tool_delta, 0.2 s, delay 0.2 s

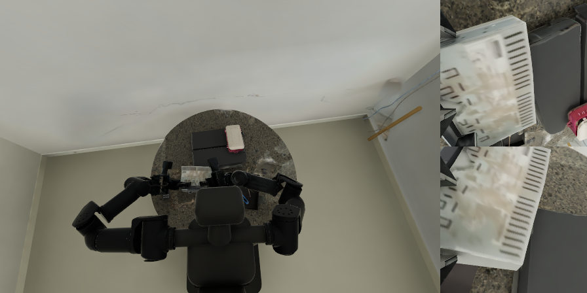R -92 1244 268, -40 90 16, 89 34 30, 75. L -223 1252 267, 61 76 22, 78 -54 -31, 79. Camera 1385, -1 93 37, 100 2 0

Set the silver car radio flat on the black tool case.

R558527495503500495496 L560514525497504497497
